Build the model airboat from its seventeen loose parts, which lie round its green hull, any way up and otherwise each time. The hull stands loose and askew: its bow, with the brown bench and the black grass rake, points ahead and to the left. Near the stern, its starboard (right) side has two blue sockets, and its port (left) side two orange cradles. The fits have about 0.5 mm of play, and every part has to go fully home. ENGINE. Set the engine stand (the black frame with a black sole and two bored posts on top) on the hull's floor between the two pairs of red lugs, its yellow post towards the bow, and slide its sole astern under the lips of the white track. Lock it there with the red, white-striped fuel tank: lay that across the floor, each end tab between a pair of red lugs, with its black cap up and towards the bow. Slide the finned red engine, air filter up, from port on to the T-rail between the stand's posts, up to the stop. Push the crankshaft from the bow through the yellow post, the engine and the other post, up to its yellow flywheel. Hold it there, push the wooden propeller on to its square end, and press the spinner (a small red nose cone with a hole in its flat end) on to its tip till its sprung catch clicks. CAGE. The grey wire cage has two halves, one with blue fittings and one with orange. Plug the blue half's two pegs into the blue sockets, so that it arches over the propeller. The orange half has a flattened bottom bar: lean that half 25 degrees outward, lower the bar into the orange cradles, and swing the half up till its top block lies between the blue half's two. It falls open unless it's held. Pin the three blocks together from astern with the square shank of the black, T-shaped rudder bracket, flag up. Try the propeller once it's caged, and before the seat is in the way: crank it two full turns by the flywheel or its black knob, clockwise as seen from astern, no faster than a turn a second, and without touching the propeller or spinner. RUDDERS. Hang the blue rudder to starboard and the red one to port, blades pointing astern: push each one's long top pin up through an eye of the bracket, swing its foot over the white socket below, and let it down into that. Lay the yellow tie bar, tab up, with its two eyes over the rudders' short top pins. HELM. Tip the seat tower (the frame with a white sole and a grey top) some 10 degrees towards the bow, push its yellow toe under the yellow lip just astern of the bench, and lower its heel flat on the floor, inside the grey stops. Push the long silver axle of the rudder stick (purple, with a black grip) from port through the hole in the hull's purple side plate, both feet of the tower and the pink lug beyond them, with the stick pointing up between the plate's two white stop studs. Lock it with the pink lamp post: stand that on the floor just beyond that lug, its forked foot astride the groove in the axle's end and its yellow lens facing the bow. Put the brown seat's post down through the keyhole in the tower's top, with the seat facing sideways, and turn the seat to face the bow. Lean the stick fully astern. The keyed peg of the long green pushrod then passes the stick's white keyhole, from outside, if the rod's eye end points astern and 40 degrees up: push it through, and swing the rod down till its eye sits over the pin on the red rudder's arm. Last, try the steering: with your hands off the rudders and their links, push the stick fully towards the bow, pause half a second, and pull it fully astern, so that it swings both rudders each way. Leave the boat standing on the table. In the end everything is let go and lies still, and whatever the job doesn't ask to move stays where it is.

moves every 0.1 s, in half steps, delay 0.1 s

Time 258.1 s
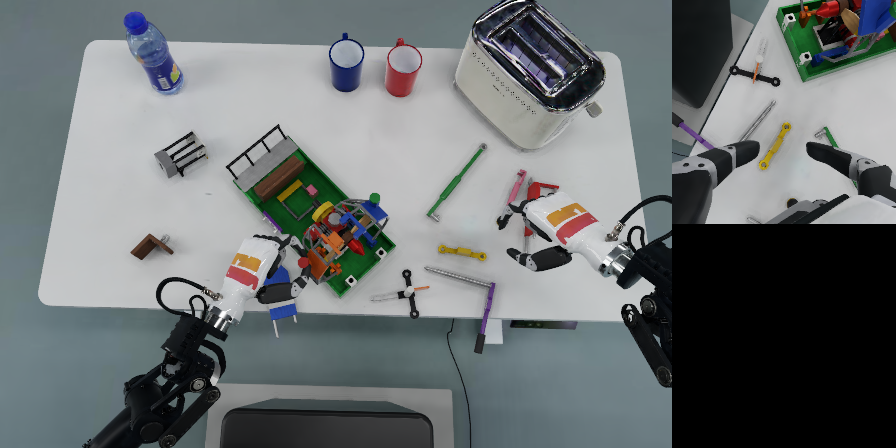C574 R572700301446584499466480592033e616637216 L491713295587548513499475597017e407708211

L510494508494502508490
L500500500500500500490
L500500500500500500490
hold
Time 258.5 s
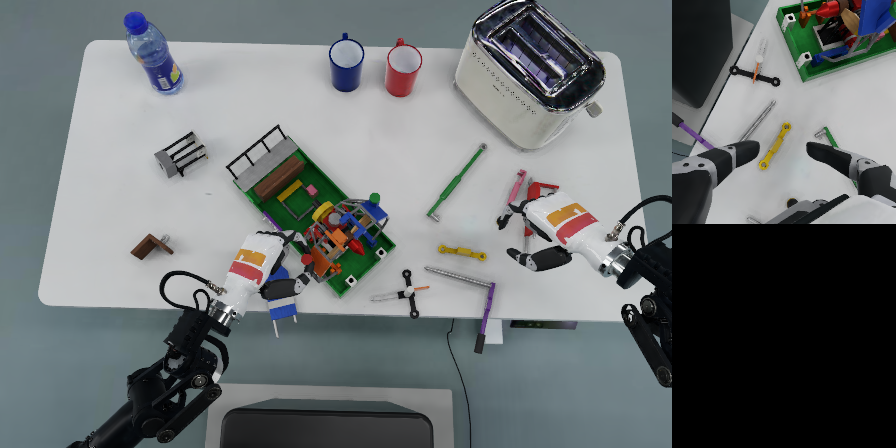C574 R572700301446584499466480592033e616637216 L492712296585551512500477597017e408708214

hold
hold
hold
L504498502498500502490
L506498504498498504490
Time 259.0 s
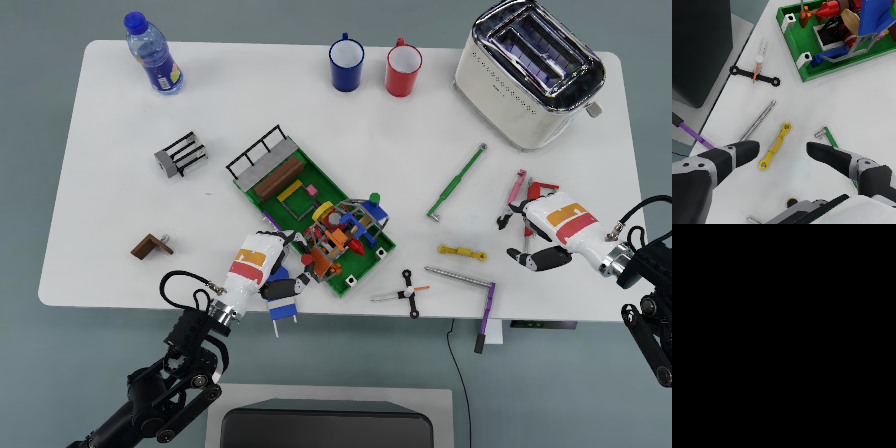C574 R572700301446584499466480592033e616637216 L493712296585552511500478598017e408708214

L508496506496498506490
L510496508494500506490
L508496506
L508496506496500504490e518508507
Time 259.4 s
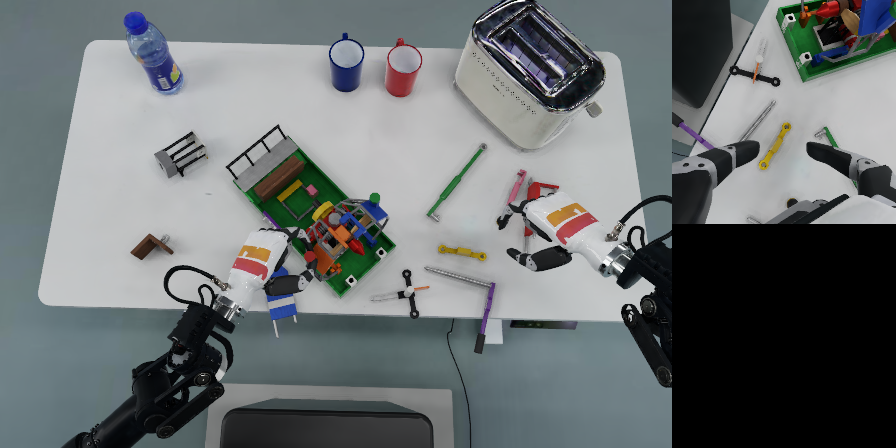C574 R572700301446584499466480592033e616637216 L494712298583555511500481598017e410709217

L508496508494500506490e524512509
L510496508494500506490
L510496508494500506490
L510496510494500506490
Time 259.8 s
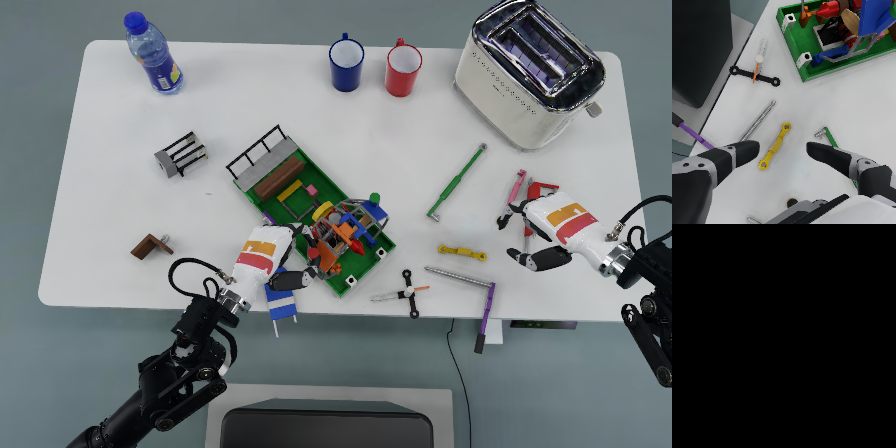C574 R572700301446584499466480592033e616637216 L495711299580559508501485599017e413710220

L510496510494502506490
L506496506e520506507
L504498504e516508497
hold
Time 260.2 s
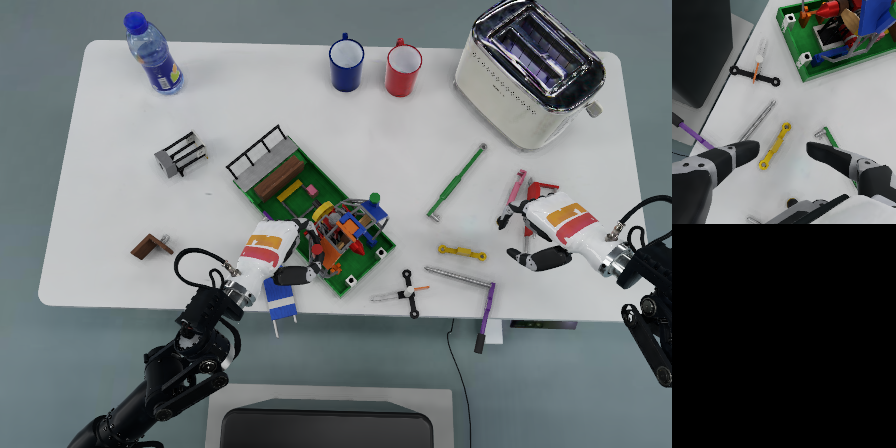C574 R572700301446584499466480592033e616637216 L497711300578563506502488599017e416710223

hold
hold
hold
R482524495490496498513
R464546490480492499513
